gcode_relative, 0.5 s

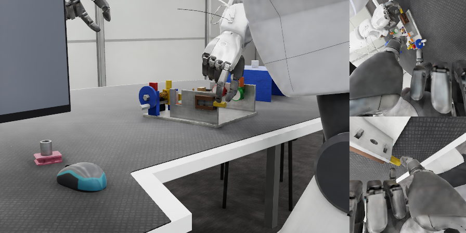R 246 53 78, 10 7 -99, -2 -100 -7, 26, tips -51 -79 195, -48 -112 195, -28 -79 94, -8 -80 88, 11 -86 81. L 412 305 268, -43 -49 -75, 87 0 -50, 34, tips -51 77 191, -49 121 192, -26 85 90, -5 87 85, 13 92 75. Camera -397 926 251, 67 -72 -20, -73 -68 0

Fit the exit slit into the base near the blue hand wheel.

T1 G91 G1 X-0.9 Y-0.6 Z20.5 A0.0 B0.0 C0.0 S28.2
T2 G91 G1 X0.4 Y0.0 Z0.3 A0.0 B0.0 C0.0 S36.7
